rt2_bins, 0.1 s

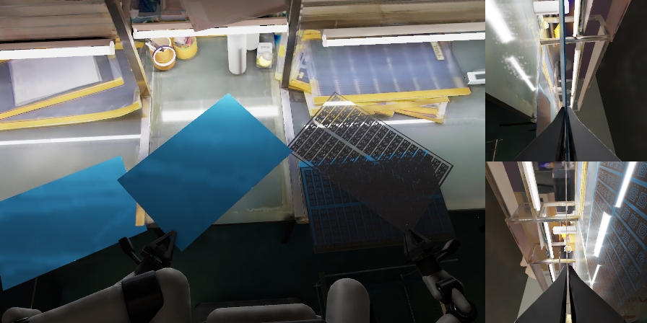R 282 -453 90, 95 30 0, -1 2 -100, 2. L 288 214 142, 82 -57 5, -7 -1 100, 3. Camera -15 34 1224, 43 -2 -90, -5 -100 0

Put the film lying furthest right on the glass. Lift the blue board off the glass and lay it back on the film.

0 133 149 129 128 130 140 255 128 128 128 127 128 128 255
